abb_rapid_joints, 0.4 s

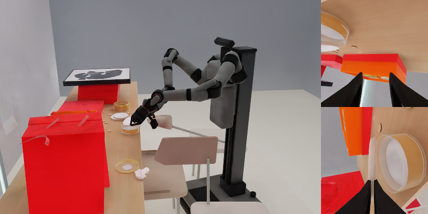R joints 50 162 71 -134 -99 -44 -49, 517 -92 90, 93 5 -36, -36 -1 -93, 4. L joints -58 30 -48 -72 -121 -44 19, 599 94 132, 44 -51 -74, 62 77 -16, 35. Camera 992 1643 804, -32 -88 -34, -94 34 0
T_ROB_R: MoveAbsJ [50.0,162.0,71.0,-133.7,-98.7,-44.3,-49.2], vmax, fine, tool0;
T_ROB_R: g_MoveTo 3.7;
T_ROB_L: MoveAbsJ [-57.6,29.7,-48.4,-71.8,-121.2,-44.1,19.1], vmax, fine, tool0;
T_ROB_L: g_MoveTo 34.8;

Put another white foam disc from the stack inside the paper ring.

T_ROB_R: MoveAbsJ [52.5,164.3,70.2,-131.4,-99.7,-43.4,-50.3], vmax, fine, tool0;
T_ROB_R: g_MoveTo 3.9;
T_ROB_L: g_MoveTo 36.2;
